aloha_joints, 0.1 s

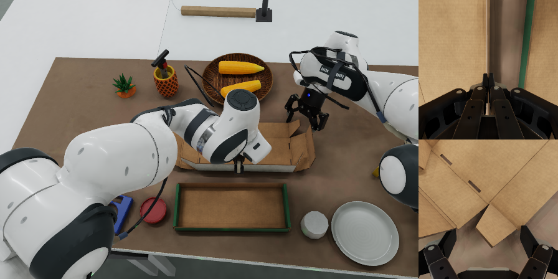R joints 3 44 8 -76 13 103 -127, 622 -180 17, -37 24 -90, 68 72 -9, 86. L joints -44 13 1 -121 0 135 47, 450 22 56, 4 1 -100, -100 -4 -4, 4. Camera -4 16 949, 52 10 -85, 10 -99 -6
[-0.768, 0.235, 0.025, -2.106, 0.000, 2.354, 0.821, 0.04, 0.061, 0.772, 0.148, -1.334, 0.221, 1.806, -2.210, 0.99]

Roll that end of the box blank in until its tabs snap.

[-0.763, 0.278, 0.019, -2.092, -0.025, 2.385, 0.830, 0.00, 0.067, 0.776, 0.147, -1.339, 0.215, 1.802, -2.205, 0.98]
